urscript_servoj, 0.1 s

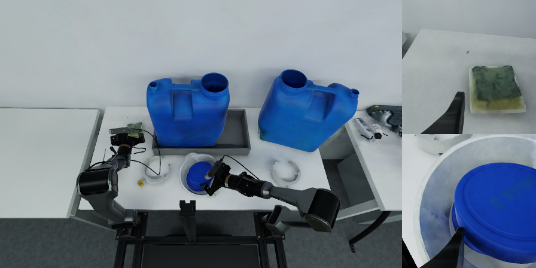R joints 55 76 -28 -6 3 6, 182 -35 87, 37 56 -74, 81 -59 -5, 98. L joints 8 94 -31 3 -30 -4, 402 354 98, 88 12 -46, 13 -99 0, 99. Camera -129 21 996, 51 -2 -86, 0 -100 2
servoj([0.9583, 1.3261, -0.4863, -0.1032, 0.0466, 0.1034]) # right
rq_move(5) # right
servoj([0.1414, 1.6341, -0.5343, 0.0595, -0.5307, -0.0720]) # left
rq_move(2) # left

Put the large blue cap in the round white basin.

servoj([0.9551, 1.3451, -0.4844, -0.1135, 0.0416, 0.1110]) # right
rq_move(0) # right
rq_move(0) # left
